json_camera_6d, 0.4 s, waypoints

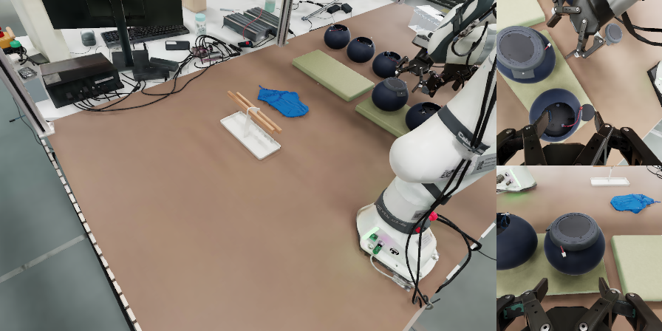R 643 -329 1228, -56 78 29, -64 -62 45, 88. L 693 -263 1051, 17 46 87, 96 -27 -5, 79. Camera 764, 9 -64 -76
{"right": {"position": [0.643, -0.329, 1.228], "rotation": [-0.534, -0.067, -0.843, -0.637, -0.624, 0.453], "gripper": 0.088}, "left": {"position": [0.693, -0.263, 1.051], "rotation": [-0.208, -0.848, 0.487, 0.963, -0.265, -0.050], "gripper": 0.079}}

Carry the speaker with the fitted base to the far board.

{"right": {"position": [0.643, -0.329, 1.229], "rotation": [-0.534, -0.067, -0.843, -0.637, -0.624, 0.453], "gripper": 0.088}, "left": {"position": [0.650, -0.267, 1.063], "rotation": [0.024, -0.911, 0.412, 0.971, -0.076, -0.226], "gripper": 0.088}}
